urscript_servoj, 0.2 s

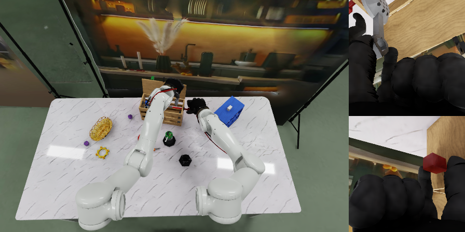R joints -50 -51 36 -80 -39 15 14, 601 -170 138, 15 63 -76, -97 23 0, 32, tips -4 -124 193, 1 -177 195, 10 -130 121, 20 -128 110, 29 -125 98. L joints 45 -112 -80 -66 108 -20 -43, 619 -99 282, -3 -22 -97, 99 -12 0, 24, tips -40 139 183, -38 183 183, -16 137 116, -2 136 108, 9 134 100. Camera -108 -41 1298, 50 -2 -87, -4 -100 0
servoj([-0.8790, -0.8897, 0.6332, -1.3984, -0.6851, 0.2557, 0.2389]) # right
rq_move(168) # right
set_thumb([-0.004, -0.124, 0.193]) # right
set_index([0.001, -0.177, 0.195]) # right
set_middle([0.010, -0.130, 0.121]) # right
set_ring([0.020, -0.128, 0.110]) # right
set_little([0.029, -0.125, 0.098]) # right
servoj([0.7857, -1.9571, -1.3906, -1.1589, 1.8883, -0.3506, -0.7542]) # left
rq_move(195) # left
set_thumb([-0.040, 0.139, 0.183]) # left
set_index([-0.038, 0.183, 0.183]) # left
set_middle([-0.016, 0.137, 0.116]) # left
set_ring([-0.002, 0.136, 0.108]) # left
set_little([0.009, 0.134, 0.100]) # left

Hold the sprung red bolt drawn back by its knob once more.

servoj([-0.8802, -0.8912, 0.6295, -1.3988, -0.6920, 0.2682, 0.2407]) # right
rq_move(255) # right
set_thumb([0.004, -0.132, 0.190]) # right
set_index([0.006, -0.170, 0.191]) # right
rq_move(255) # left
